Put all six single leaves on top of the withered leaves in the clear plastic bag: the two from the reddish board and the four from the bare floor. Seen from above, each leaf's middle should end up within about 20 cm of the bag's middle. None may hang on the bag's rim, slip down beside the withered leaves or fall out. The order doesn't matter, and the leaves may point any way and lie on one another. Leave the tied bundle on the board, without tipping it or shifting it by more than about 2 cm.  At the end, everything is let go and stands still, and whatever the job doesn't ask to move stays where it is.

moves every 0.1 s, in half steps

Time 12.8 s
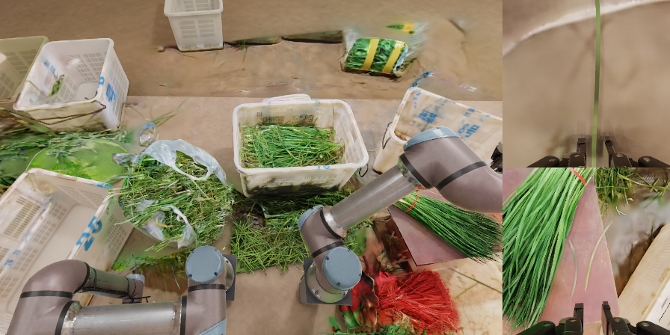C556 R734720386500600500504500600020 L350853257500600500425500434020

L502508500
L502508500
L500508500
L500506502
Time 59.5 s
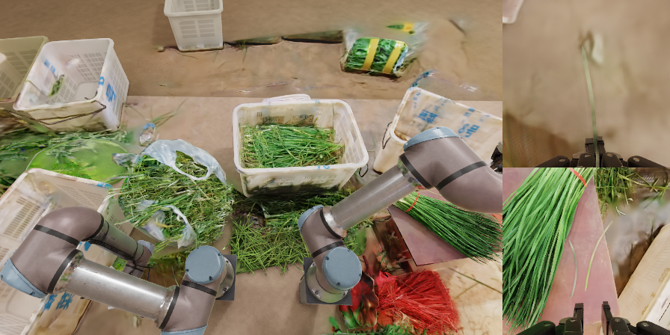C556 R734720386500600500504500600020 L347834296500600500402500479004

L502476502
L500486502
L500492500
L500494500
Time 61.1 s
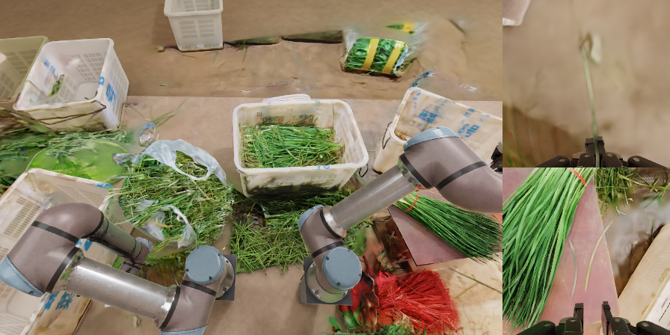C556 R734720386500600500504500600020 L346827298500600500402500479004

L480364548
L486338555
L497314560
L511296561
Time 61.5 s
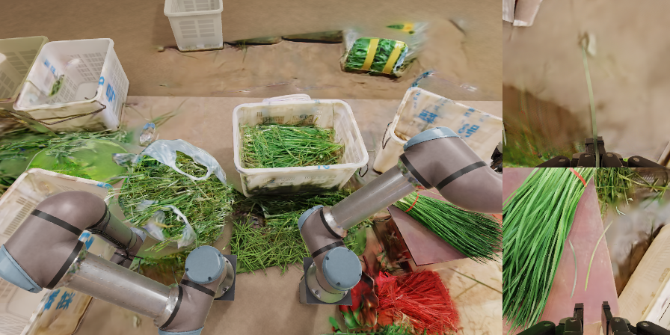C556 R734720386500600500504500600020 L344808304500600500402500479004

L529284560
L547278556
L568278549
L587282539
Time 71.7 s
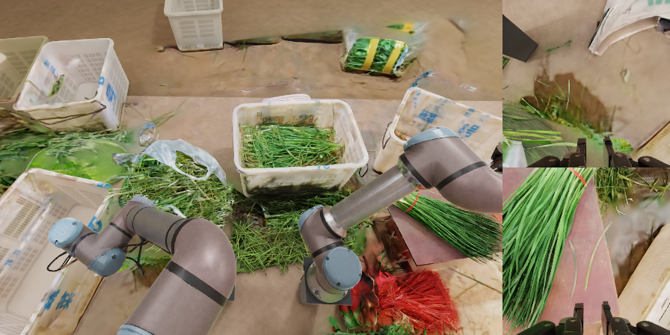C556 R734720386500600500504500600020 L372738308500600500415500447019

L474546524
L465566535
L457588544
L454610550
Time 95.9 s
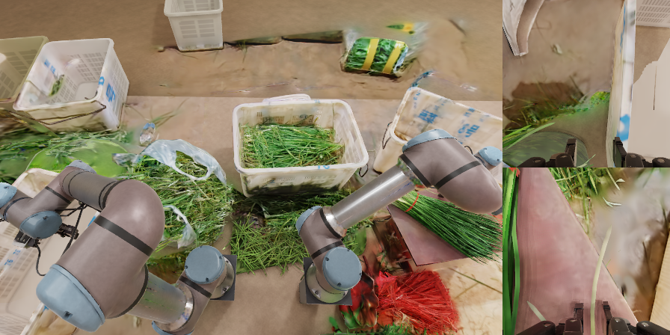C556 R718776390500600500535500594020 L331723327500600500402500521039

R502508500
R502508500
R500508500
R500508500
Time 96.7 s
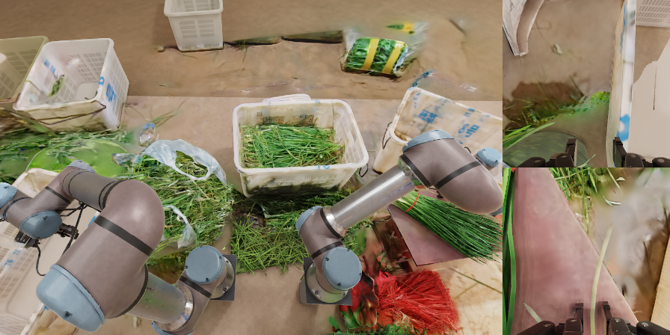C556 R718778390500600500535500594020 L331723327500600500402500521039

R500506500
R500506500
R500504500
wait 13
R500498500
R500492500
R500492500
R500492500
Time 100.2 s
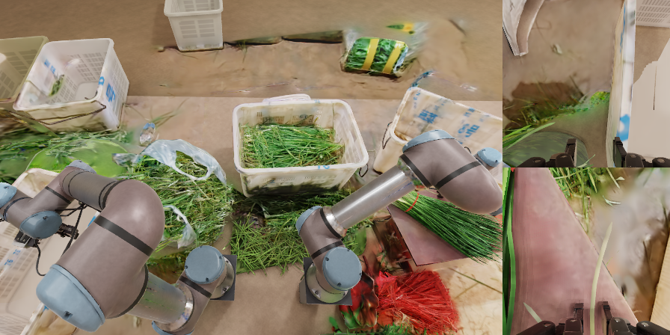C556 R718778391500600500535500593020 L331723327500600500402500521039

hold
hold
hold
hold
R500500500500500500484
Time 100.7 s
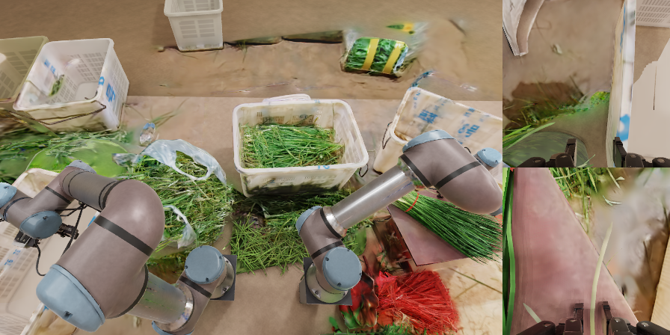C556 R718778391500600500536500593020 L331723327500600500402500521039

R500500500500500500484
R500500500500500500484
hold
hold
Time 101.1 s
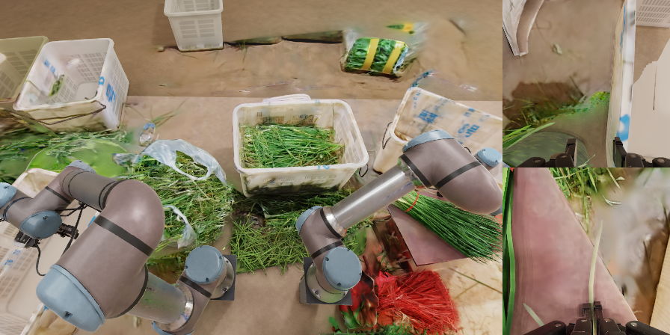C556 R718778391500600500536500593005 L331723327500600500402500521039

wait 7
R500488502
R502476506
R503464508
R505454512
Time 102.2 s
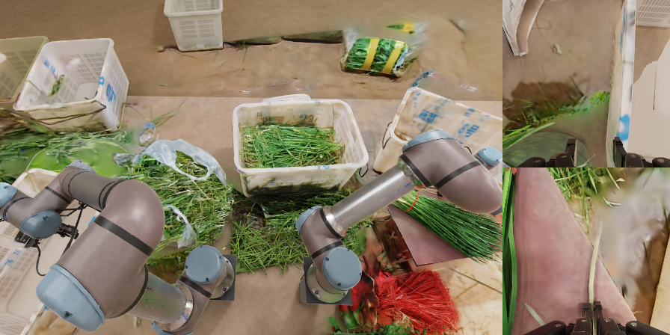C556 R718776391500600500536500593005 L331723327500600500402500521039

R505458510
R505458510
R507456509
R507452511
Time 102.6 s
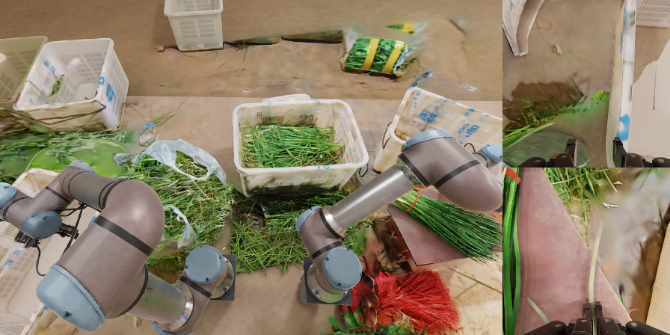C556 R718772392500600500536500593005 L331723327500600500402500521039

R507450511
R505458510
R505468508
R504478506
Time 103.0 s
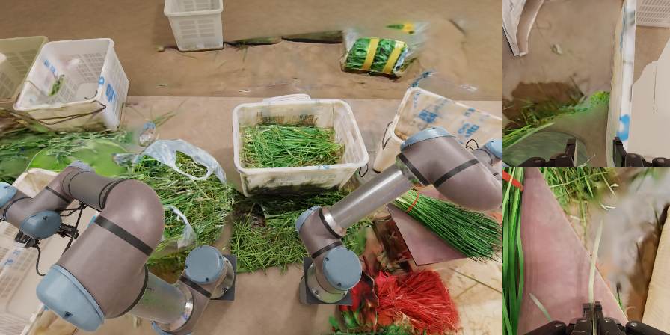C556 R719767393500600500536500593005 L331723327500600500402500521039

R502486504
R502490504
R502492502
R502494502
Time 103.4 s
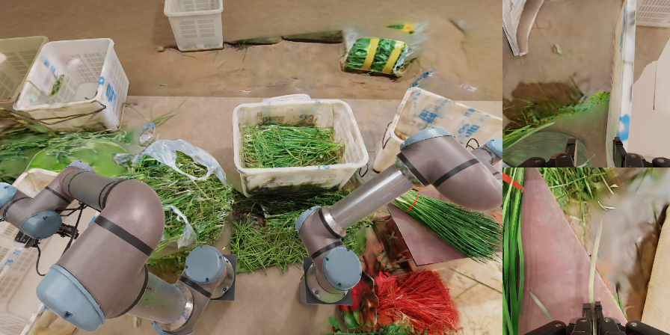C556 R719766393500600500536500593005 L331723327500600500402500521039

R502494502
R502496502
hold
hold
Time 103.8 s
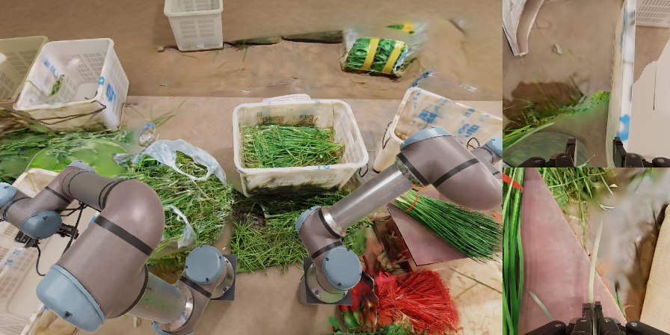C556 R719766393500600500536500593005 L331723327500600500402500521039

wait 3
R495500506500496500496
R480494530500490500496
R457486566500478500496
R426474608500464500496
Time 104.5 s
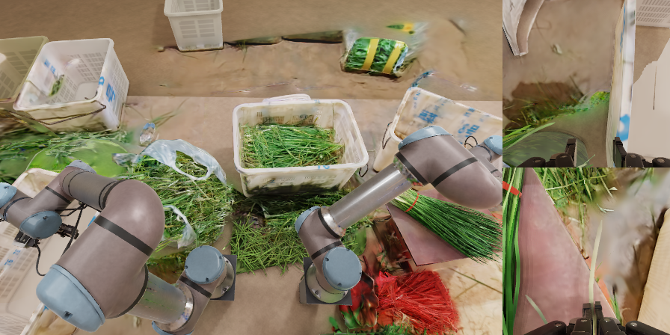C556 R717765397500600500532500595005 L331723327500600500402500521039

R390460655500448500496
R351448697500434500496
R373456663500444500496
R338448686500434500496
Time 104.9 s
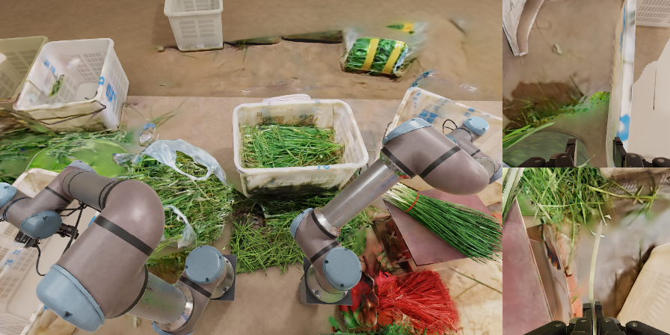C556 R703760417500600500509500600005 L331723327500600500402500521039

R296440707500422500496
R329450668500436500496
R279438692500422500496
R329454640500442500496
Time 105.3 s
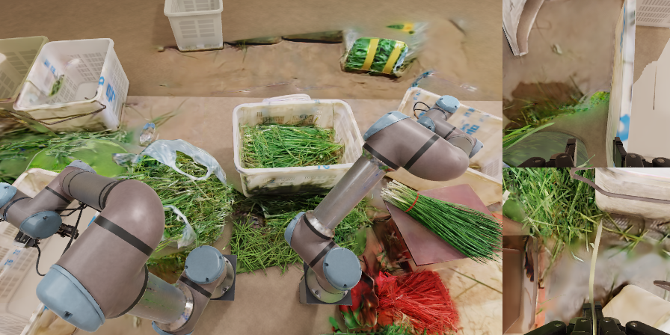C556 R680753439500600500480500598005 L331723327500600500402500521039

R269440665500424500496
R319454623500442500496
R247438649500422500496
R302452610500440500496
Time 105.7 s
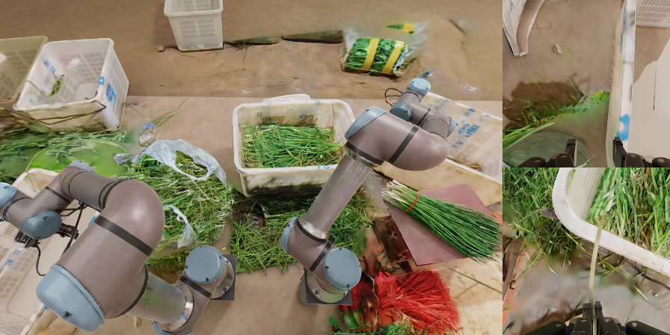C556 R655747457500600500454500589005 L331723327500600500402500521039

R224436631500418500496
R283450596500436500496
R204432608500416500496
R268448579500434500496
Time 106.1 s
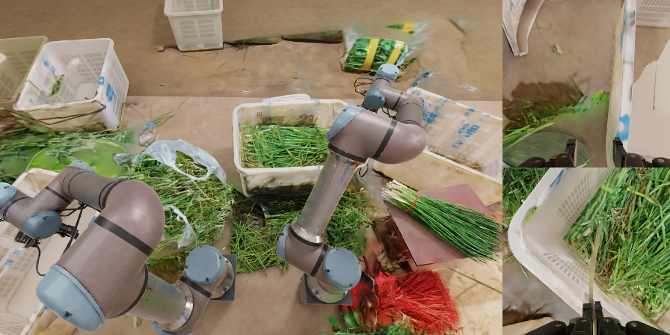C556 R626740471500600500429500571005 L331723327500600500402500521039

R186430582500414500496
R254446556500434500496
R173430551500412500496
R246444533500432500496
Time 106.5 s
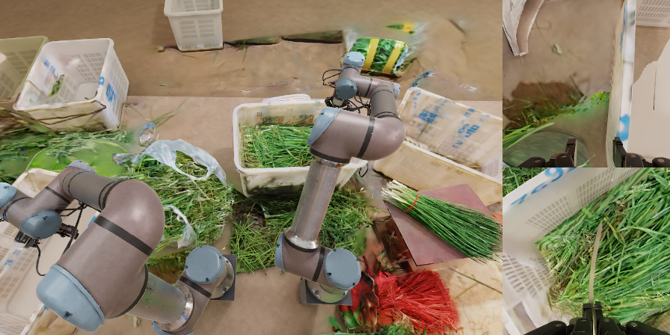C556 R592733479500600500411500545005 L331723327500600500402500521039

R168428517500412500496
R244444507500432500496
R170428485500412500496
R246444480500432500496
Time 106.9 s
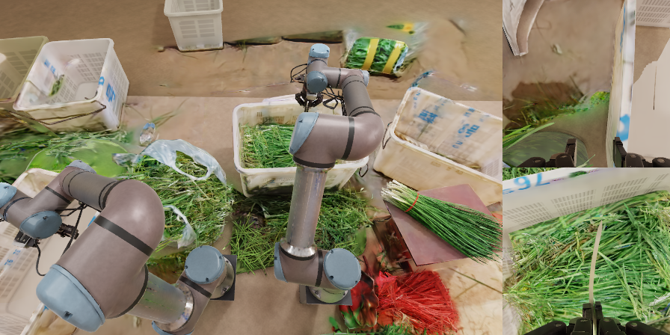C556 R556725481500600500401500514005 L331723327500600500402500521039

R175430452500414500496
R252446458500434500496
R189430423500414500496
R264446435500434500496
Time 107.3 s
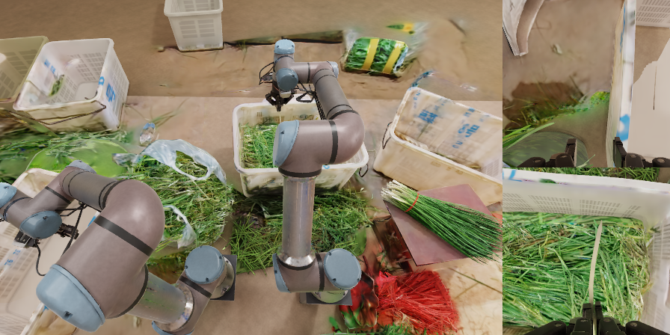C556 R522718475500600500402500482005 L331723327500600500402500521039

R207432397500416500496
R278448416502436500496
R229436375502420500514
R295450400502440500496
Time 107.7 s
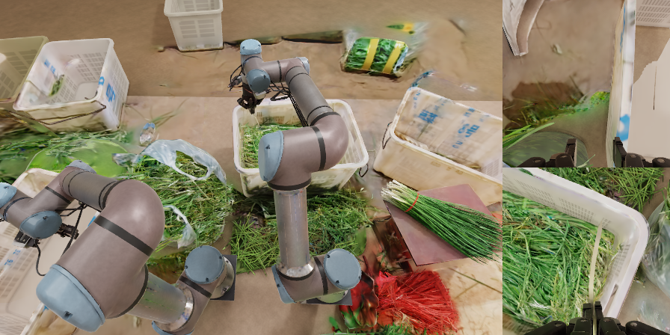C556 R491711464500600500412500453005 L331723327500600500402500521039

R256440359500426500500
R316454388500442500500
R283442351500430500488
R338456383500446500500
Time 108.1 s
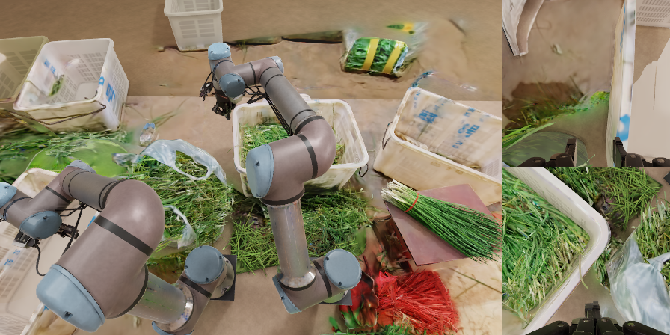C556 R465704449500600500428500431000 L331723327500600500402500521039

R313448349500436500500
R500500500500500500500
R500500500500500500500
R532508525500510500500
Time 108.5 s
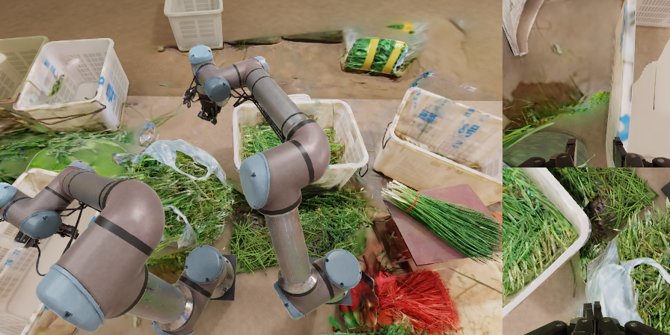C556 R455701441499600500436500423003 L331723327500600500402500521039

R522508518500508500500
R511508507
R504508504
R504508504
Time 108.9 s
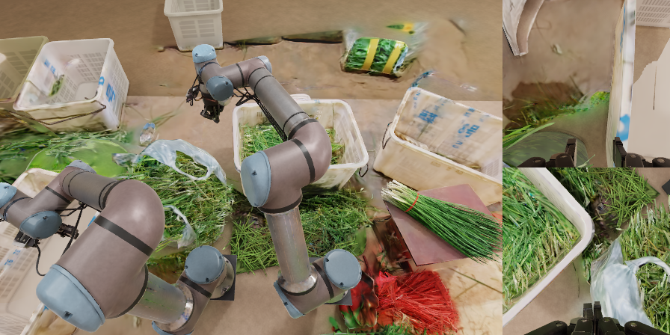C556 R457701443499600500435500424003 L331723327500600500402500521039

R502508502
R502506502
R502504502
hold
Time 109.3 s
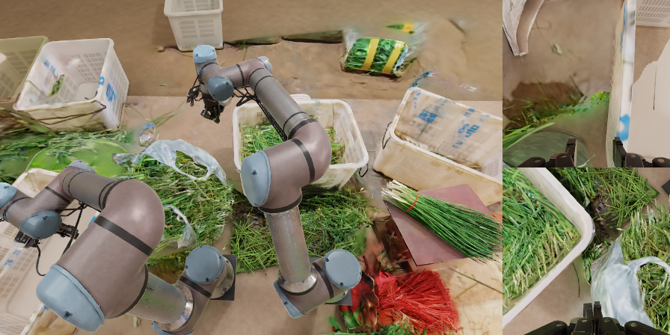C556 R457702443499600500434500425003 L331723327500600500402500521039

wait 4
R506502505
R530508524500508500497
R568518553500518500514
R617532585500532500500
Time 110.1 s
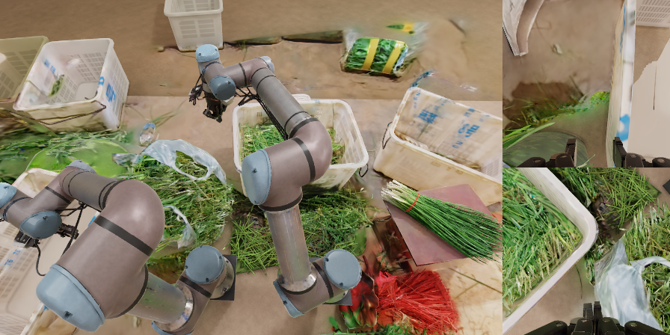C556 R461703446500600500432500427002 L331723327500600500402500521039

R674548616500548500500
R732562642500562500500
R696552615500552500489
R741562623500562500486
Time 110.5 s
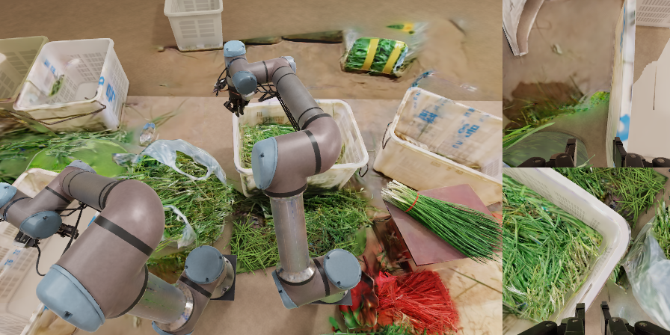C556 R483709461500600500418500443017 L331723327500600500402500521039

R682546588500546500486
R743560599500558500486
R689546573500546500500
R764562583500562500500
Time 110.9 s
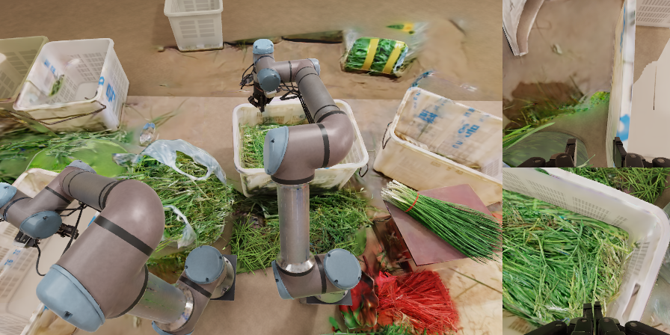C556 R509715472500600500407500462004 L331723327500600500402500521039

R706550562500548500500
R786566563500566500500
R724552544500550500497
R808570539500568500514
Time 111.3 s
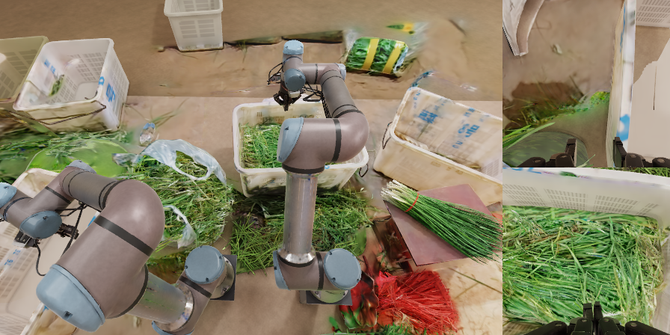C556 R539722480500600500401500485004 L331723327500600500402500521039

R741556525500554500500
R824574510500572500500
R751558502500556500500
R831574477500574500489
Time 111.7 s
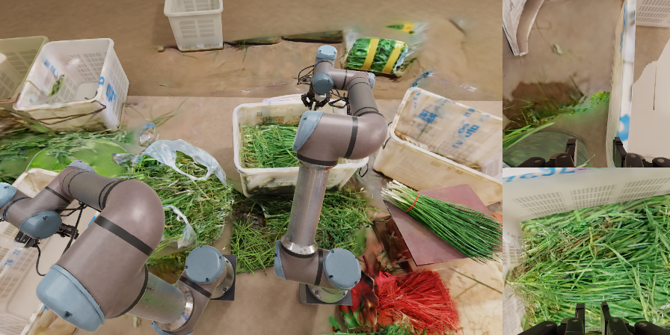C556 R573730483500600500401500511017 L331723327500600500402500521039

R757558475500558500486
R832576443500574500486
R757558449500558500486
R826576409500574500500
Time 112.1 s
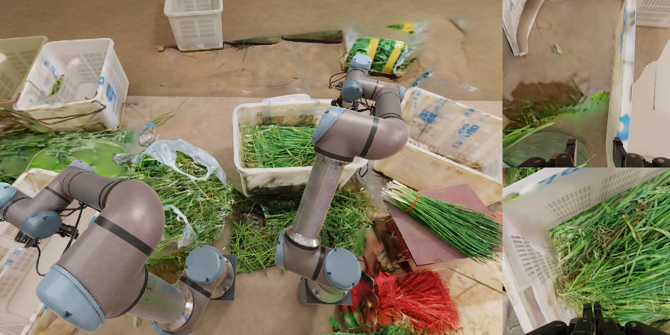C556 R609738478500600500408500538004 L331723327500600500402500521039

R749558424500558500500
R813576380500574500500
R739558400500558500500
R795574352500572500497
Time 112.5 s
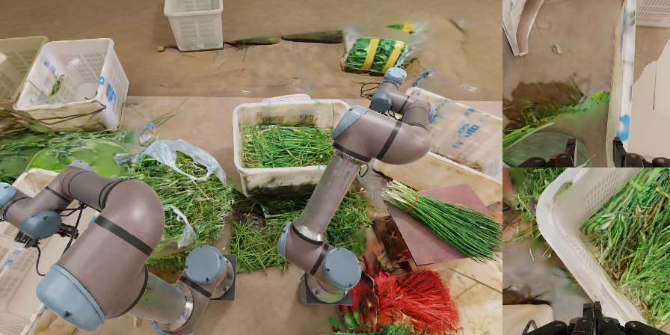C556 R643746466500600500421500562004 L331723327500600500402500521039

R723556380500556500514
R769572330500570500500
R704554365500554500500
R742568314500568500500
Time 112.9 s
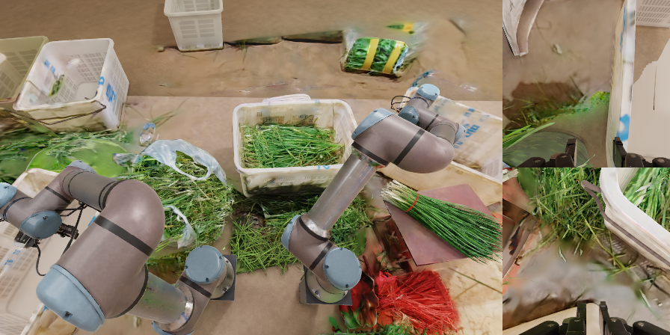C556 R673753449500600500440500580016 L331723327500600500402500521039

R681552355500552500489
R711564306500564502486
R656548349500548502486
R681558305500560502486
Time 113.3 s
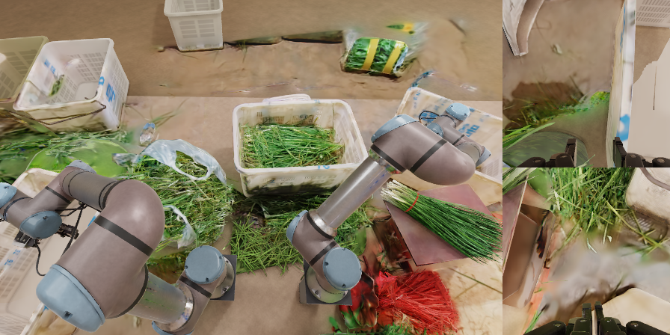C556 R696760429500600500461500592004 L331723327500600500402500521039

R634544349500544500500
R649554313500554500500
R653558289500558500500
R620548328500548500500
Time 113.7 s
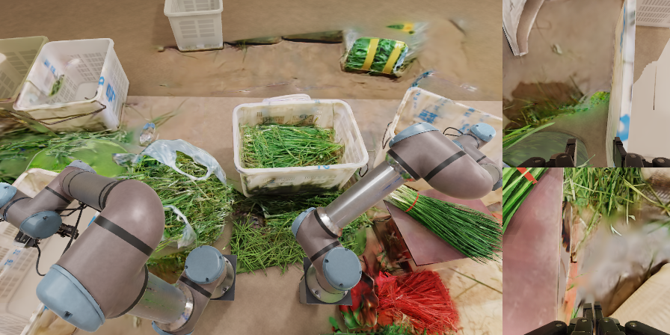C556 R715766407500600500482500598004 L331723327500600500402500521039

R616548316500548500497
R600544325500546500514
R587540338500540500500
R568532370500532500500
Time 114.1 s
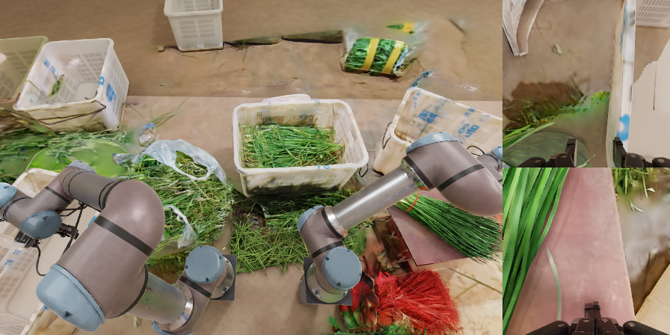C556 R728771386500600500501500600008 L331723327500600500402500521039

R543522412500522500500
R524514448500514500489
R512508473500508500486
R505504488500504500486
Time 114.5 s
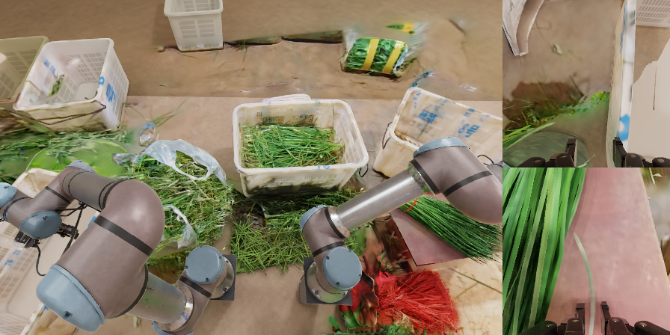C556 R732773378500600500508500600011 L331723327500600500402500521039

R502502496500502500486
hold
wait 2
L499500510500504500500
L499500538500514498500
